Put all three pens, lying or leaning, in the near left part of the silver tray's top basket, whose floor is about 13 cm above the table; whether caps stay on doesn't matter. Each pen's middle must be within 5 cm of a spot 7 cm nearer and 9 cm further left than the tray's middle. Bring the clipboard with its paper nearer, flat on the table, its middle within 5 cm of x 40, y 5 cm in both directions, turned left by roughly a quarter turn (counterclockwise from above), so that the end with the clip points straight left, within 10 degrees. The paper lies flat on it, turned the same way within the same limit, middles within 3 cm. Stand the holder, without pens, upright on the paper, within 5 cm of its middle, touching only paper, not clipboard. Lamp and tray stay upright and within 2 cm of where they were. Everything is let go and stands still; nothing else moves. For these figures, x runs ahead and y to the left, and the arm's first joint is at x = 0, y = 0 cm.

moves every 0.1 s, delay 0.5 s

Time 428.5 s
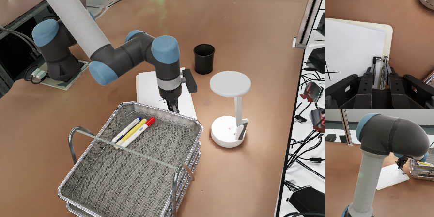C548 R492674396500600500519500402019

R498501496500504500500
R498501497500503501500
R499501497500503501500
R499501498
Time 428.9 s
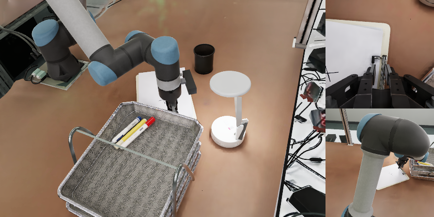C548 R491674395500600500516500401019

R500502499
R500502499
R500502499
R500502500
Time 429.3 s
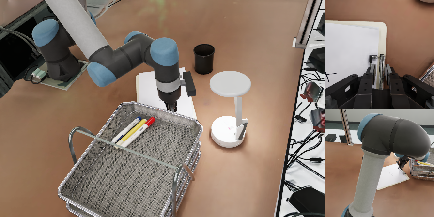C548 R491674394500600500511500401019

R500503500
R500504500
R499503500
R499503500
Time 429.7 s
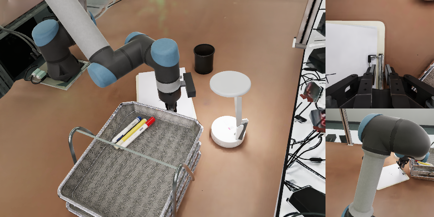C548 R491675393500600500511500401019

R499503501
R499503500
R499503500
R499504501
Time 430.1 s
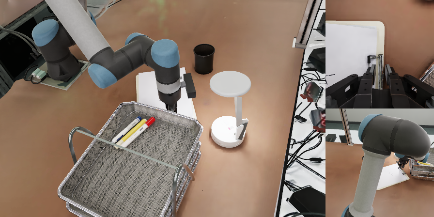C548 R491676393500600500510500401019

R499504501
R499504501
R500500500
hold
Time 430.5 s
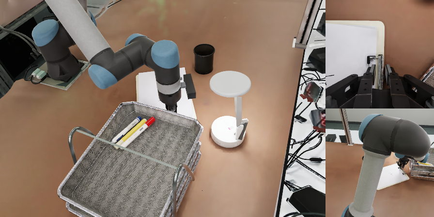C548 R491676393500600500511500401019

hold
hold
hold
R500500500
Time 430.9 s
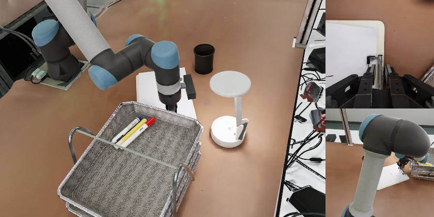C548 R491677393500600500510500401019

R500499499
R501498499
R501498499
R501499499
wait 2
R501501499
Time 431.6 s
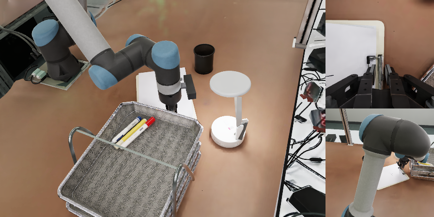C548 R491676393500600500511500401019

R500502499
R500503499
hold
R500503500
R500503500
R500503500
R500503500
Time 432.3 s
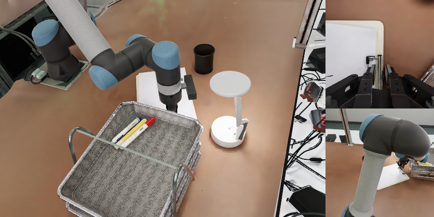C548 R491677393500600500511500401019

R500503501
R500503501
R500502501
R499502500
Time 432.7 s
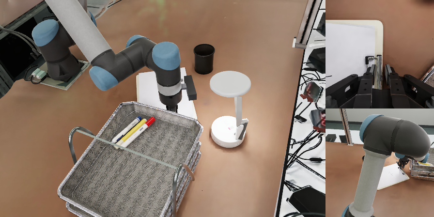C548 R491677393500600500511500401019

hold
hold
hold
hold
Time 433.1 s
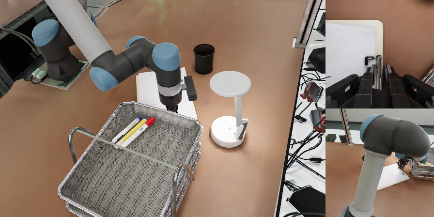C548 R491678393500600500511500401019

R500500500500501499481
R500500500500501499481
R500497500500501499481
R500493500500500500491
R500493500500500500490
R500495500500500500490
R500497500
R500497500
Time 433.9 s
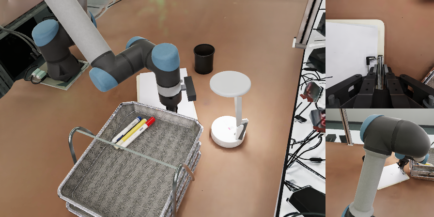C548 R491678393500600500510500400010

R500498499
R500498499
hold
R496499507
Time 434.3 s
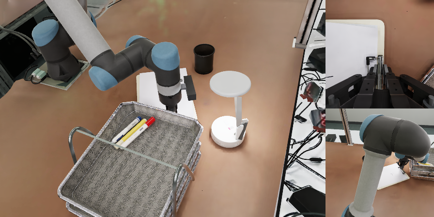C548 R491677393500600500510500400010

R492499513500499500490
R488500523500497500490
R486499528500495500490
R487500538500490500490
R489499543500486500490
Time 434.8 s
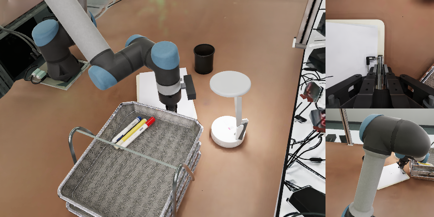C548 R491677393500600500510500400010

R497500545500481500490
R501500544500478500490
R507500542500476500490
R509500540500475500490
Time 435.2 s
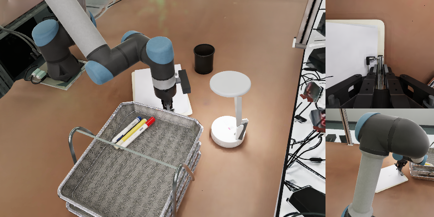C548 R486676403500600500515500401010

R512500537500475500490
R512500536500475500490
R512500535500475499490
R512500535500475499490
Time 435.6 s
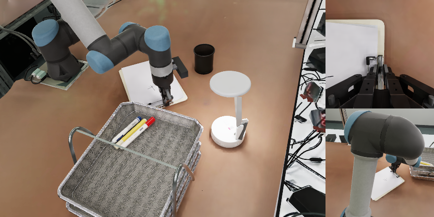C548 R485676419500600500540500408010

R511501534500475500490
R510501534499475500490
R509501533499475500490
R508500534500474500490
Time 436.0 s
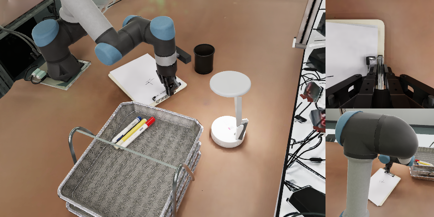C548 R490676431500600501566500425010

R506500533500475500490
R504500533500475500490
R502500532500475500490
R500500532500474500490
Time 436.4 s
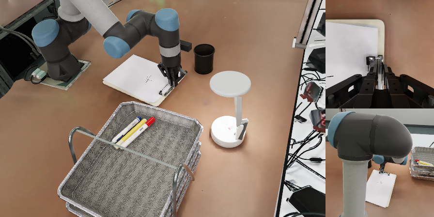C548 R494676443500600500586500449010

R497500531500474500490
R495501531500475500490
R493500530500475500490
R491500529500475500490
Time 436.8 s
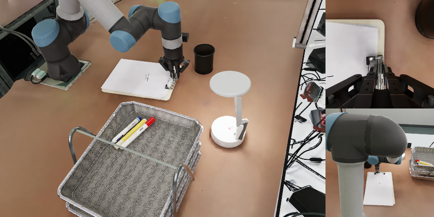C548 R495676455500600500598500479010

R488500527500475500490
R487501526500475500490
R484500525500475500490
R483500524500475500490
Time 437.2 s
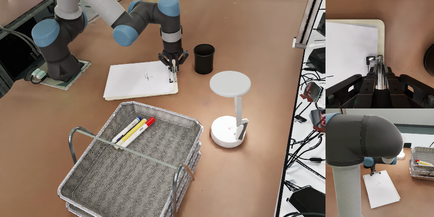C548 R494676466500600501599500510010

R480500522500475500490
R479501520500475499490
R478500518500475499490
R477500516500475500490
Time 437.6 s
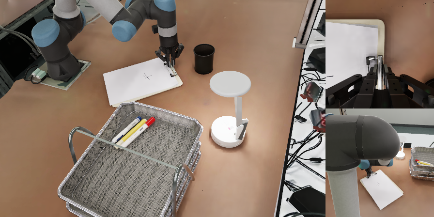C548 R490676475500600501591500541010

R478500513499477500490
R478500511499479500490
R480500509500482500490
R482500508500484500490
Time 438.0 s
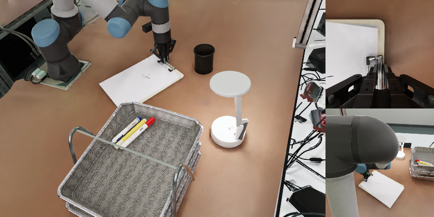C548 R482676482500600501574499567010

R486501506500487500490
R488501505500489500490
R492503503500493500490
R494506503500495500490
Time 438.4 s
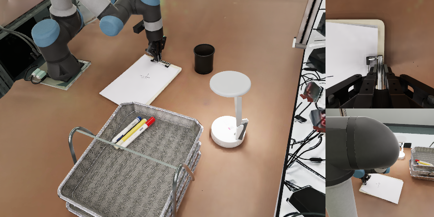C548 R474676487500600500554500584010

R498505501
R499503501
R499501501500500500514
R499501501500500500510
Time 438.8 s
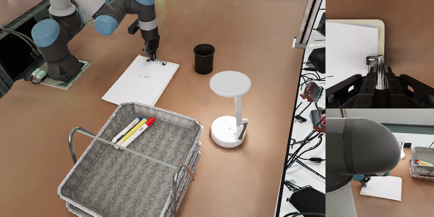C548 R470676488500600501541500591010

R499501501500500500510
hold
hold
hold
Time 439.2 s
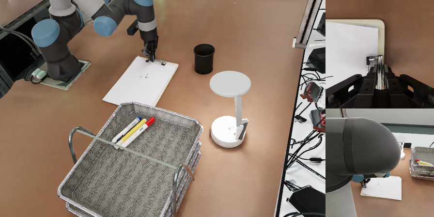C548 R470677489500600500540500592010

hold
R501490499
R501479499
R513464493500500500510
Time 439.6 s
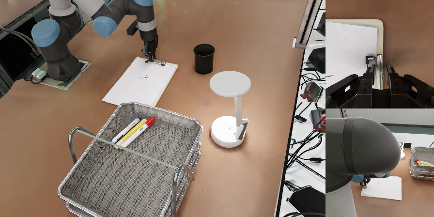C548 R469678489500600500540500592020

R525457486500500500510
R538450479500500500510
R542449476
R548454473
R552460471
R556472468
